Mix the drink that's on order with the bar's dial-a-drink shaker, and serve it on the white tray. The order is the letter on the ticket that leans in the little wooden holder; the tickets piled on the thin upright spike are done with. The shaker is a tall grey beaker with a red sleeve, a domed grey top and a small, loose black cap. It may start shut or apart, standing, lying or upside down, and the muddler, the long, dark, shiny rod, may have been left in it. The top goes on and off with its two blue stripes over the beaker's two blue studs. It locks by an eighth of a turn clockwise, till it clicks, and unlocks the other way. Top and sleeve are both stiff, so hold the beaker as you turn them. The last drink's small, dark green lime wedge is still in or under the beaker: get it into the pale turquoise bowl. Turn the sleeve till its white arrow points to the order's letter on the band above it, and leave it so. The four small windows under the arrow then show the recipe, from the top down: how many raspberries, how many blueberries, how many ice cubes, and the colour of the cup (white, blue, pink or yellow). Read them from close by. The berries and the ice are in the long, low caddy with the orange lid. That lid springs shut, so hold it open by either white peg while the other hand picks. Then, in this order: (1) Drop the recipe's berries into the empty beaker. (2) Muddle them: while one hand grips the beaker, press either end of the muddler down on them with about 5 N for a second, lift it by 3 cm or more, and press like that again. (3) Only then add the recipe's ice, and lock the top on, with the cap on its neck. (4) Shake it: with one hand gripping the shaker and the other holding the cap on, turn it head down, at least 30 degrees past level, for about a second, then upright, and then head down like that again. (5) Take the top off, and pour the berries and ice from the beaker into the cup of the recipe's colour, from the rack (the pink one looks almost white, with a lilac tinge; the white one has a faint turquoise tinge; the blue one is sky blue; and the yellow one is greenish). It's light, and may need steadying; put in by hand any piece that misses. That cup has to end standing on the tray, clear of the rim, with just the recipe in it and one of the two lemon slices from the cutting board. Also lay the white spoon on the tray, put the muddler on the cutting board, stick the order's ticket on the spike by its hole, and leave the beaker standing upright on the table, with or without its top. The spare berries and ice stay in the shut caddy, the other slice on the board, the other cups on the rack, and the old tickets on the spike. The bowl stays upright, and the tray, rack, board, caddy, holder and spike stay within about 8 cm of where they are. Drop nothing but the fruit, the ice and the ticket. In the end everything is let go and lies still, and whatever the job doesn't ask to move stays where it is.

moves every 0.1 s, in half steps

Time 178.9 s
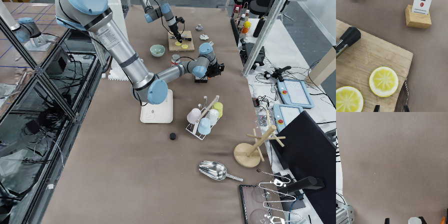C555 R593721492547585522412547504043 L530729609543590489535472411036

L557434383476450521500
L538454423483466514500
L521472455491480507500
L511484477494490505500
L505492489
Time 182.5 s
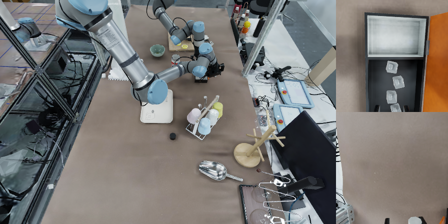C555 R593721492547585522412547504043 L566733531516598486598483495036

L516604484
L509586487
L505558491
L499532494
L498518496
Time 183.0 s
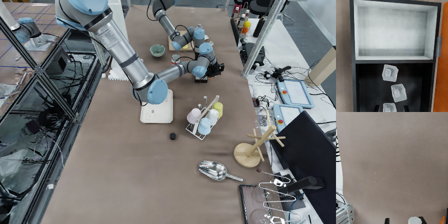C555 R593721492547585522412547504043 L568744529516598486598483495036

L496508496
L496506496
L496504496
L496504496
L496502496
L496502496
L496502496
L498502498
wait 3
L498500498498500498464
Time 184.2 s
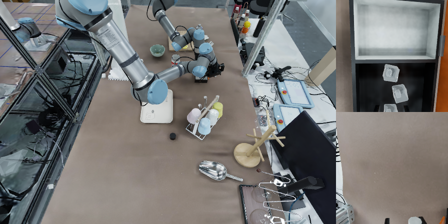C555 R593721492547585522412547504043 L568745529516598485598483495036

L498500498498500498464
L498500500500500500464
hold
L498502504500498500477
L498502504500498500482
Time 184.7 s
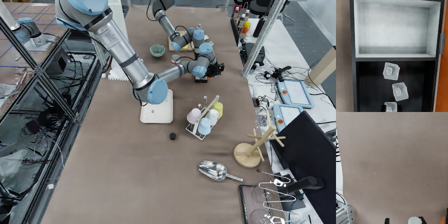C555 R593721492547585522412547504043 L567745528517597485598482495018

L498502502500498500482
L498502504500500500482
L500502504
L500502504
hold
L500502504
L497482506
L493462511
L487428513
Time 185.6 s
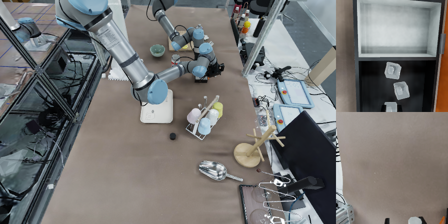C555 R593721492547585522412547504043 L567743529517597485598483495018

L486402518
L488386517
L491378513
L495362511
L499346506
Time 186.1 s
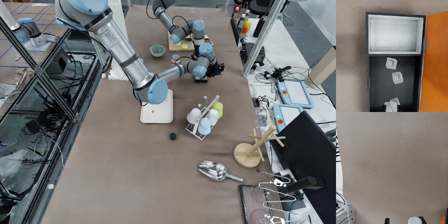C555 R593721492547585522412547504043 L565727530516597485598483495018

L501334506
L503326506
L502322504
L502318502
L502358500
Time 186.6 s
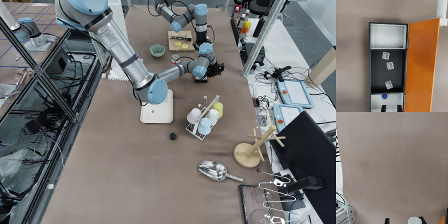C555 R593721492547585522412547504043 L565702531516598485598483495018

L500402500
L500442500
L500468500
L502482500
L502488500
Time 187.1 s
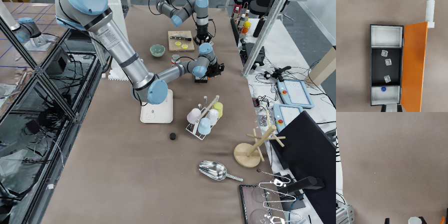C555 R593721492547585522412547504043 L565693531516597485598483495018

L502492500
L502496500
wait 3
L480510500
L424538501
L347572503
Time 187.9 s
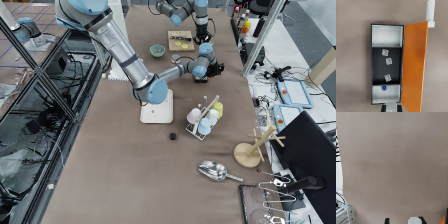C555 R593721492547585522412547504043 L562693531517597485598482495018

L270600514
L298584515
L273580526
L278564533
L304550532
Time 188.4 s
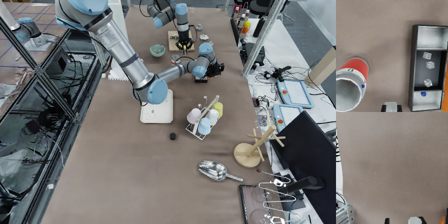C555 R593721492547585522412547504043 L531705533517597485598482495018

L358534526
L409520518
L451512512
L475508507
L486506504
